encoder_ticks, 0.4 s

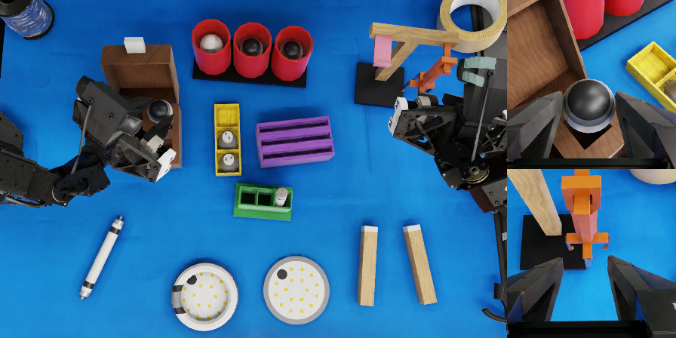R joints 21 -13 51 -42 82 135, 71 -273 133, 74 -9 -67, -12 -99 -1, 31. L joints -18 0 55 84 52 -137, 63 137 91, 66 -52 -55, -62 -78 -1, 36. Camera -145 21 757, 17 -4 -98, -1 -100 4
2292,1897,2625,1575,2981,3586,31,1843,2050,2668,3006,2640,494,36

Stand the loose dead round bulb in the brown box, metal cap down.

2292,1897,2625,1575,2981,3586,32,1841,2074,2669,3004,2642,494,30
